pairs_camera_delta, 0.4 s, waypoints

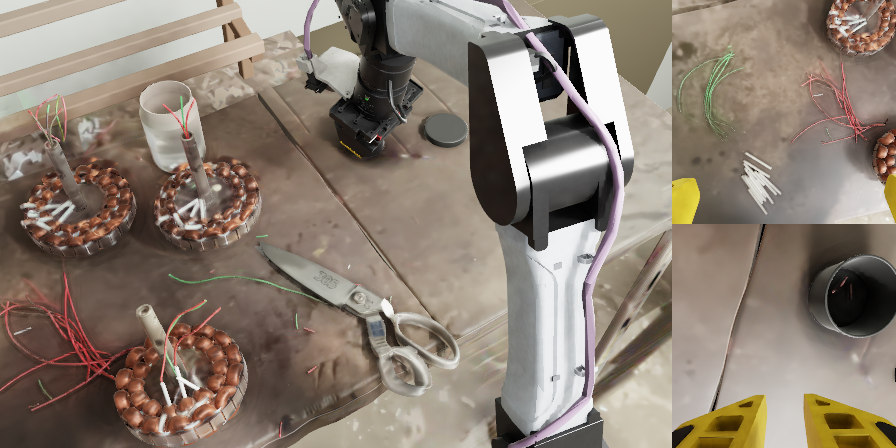R 39 -111 862, -10 39 91, 63 -68 36, 19. L -407 20 485, -15 19 97, 95 -25 19, 94. Camera 702, 1 -62 -78

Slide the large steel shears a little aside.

R: position x=-6 y=+123 z=-54 rotation rx=-6.0 ry=-4.1 rz=-10.6 grip=+1 | L: position x=+0 y=+0 z=+0
